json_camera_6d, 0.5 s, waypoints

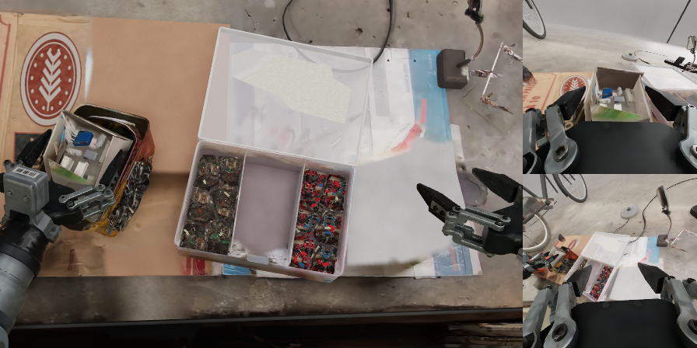R 213 7 676, -47 -47 75, 88 -20 42, 83. L -229 -44 782, 31 -78 54, 95 27 -16, 101. Camera 849, 8 -33 -94
{"right": {"position": [0.213, 0.007, 0.676], "rotation": [0.045, -0.857, -0.513, 0.884, -0.205, 0.420], "gripper": 0.083}, "left": {"position": [-0.229, -0.044, 0.782], "rotation": [0.020, -0.567, -0.824, 0.951, 0.266, -0.160], "gripper": 0.101}}

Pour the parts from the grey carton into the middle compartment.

{"right": {"position": [0.213, 0.007, 0.676], "rotation": [0.045, -0.857, -0.514, 0.885, -0.204, 0.419], "gripper": 0.082}, "left": {"position": [-0.229, -0.045, 0.782], "rotation": [0.018, -0.567, -0.823, 0.951, 0.265, -0.162], "gripper": 0.082}}
